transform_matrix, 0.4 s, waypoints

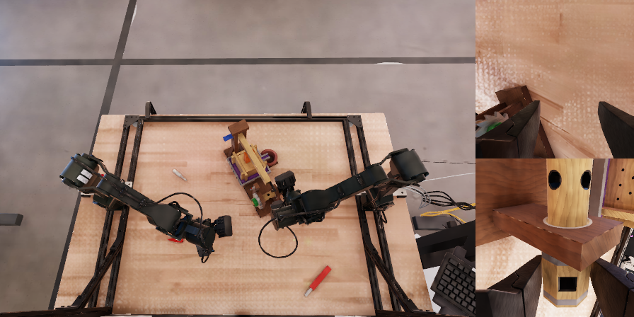R 37 -143 78, 65 27 -71, 63 34 70, 32. L -104 65 74, 14 -62 -78, -1 78 -62, 42. Camera -298 5 1043, 43 1 -90, 1 -100 -1
right matrix: -0.427 0.626 0.653 0.037 0.903 0.338 0.266 -0.143 -0.054 0.703 -0.709 0.078; gripper: 0.032
left matrix: -0.990 -0.009 0.138 -0.104 -0.093 0.783 -0.615 0.065 -0.102 -0.622 -0.776 0.074; gripper: 0.042

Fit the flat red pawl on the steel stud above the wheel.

right gripper: 0.019
left matrix: -0.852 0.518 0.077 -0.117 0.439 0.786 -0.437 0.112 -0.287 -0.338 -0.896 0.071; gripper: 0.043
